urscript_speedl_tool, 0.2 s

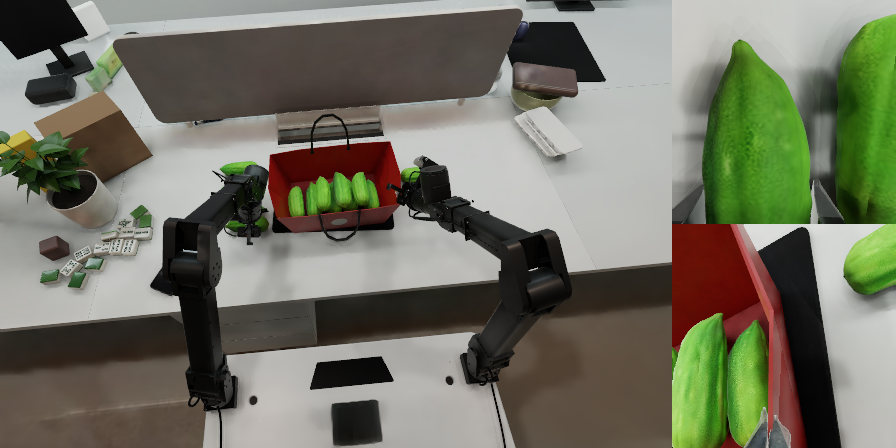R 164 808 573, -34 65 68, 85 53 -7, 3. L -270 888 523, -25 95 18, -4 -19 98, 49. Camera 918, -2 86 50, 100 2 0

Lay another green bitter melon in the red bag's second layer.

speedl(in_tool([0.000, 0.000, 0.000, 0.00, 0.00, 0.00]), a=5) # right
rq_move(255) # right
speedl(in_tool([0.046, 0.024, -0.166, -0.13, -0.26, 0.82]), a=5) # left
rq_move(241) # left
